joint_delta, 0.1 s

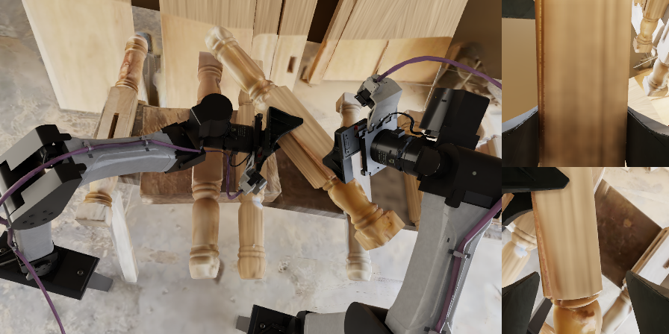R joints 4 93 122 -82 -29 -35, 331 -222 352, 50 52 -70, 74 -67 3, 87. L joints -42 108 75 34 36 90, 376 -128 286, 20 -98 0, 1 0 -100, 66. Camera -10 -15 850, 44 -8 -90, 25 -95 21

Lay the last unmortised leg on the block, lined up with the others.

R456463487495508527501 L498389401434391480459
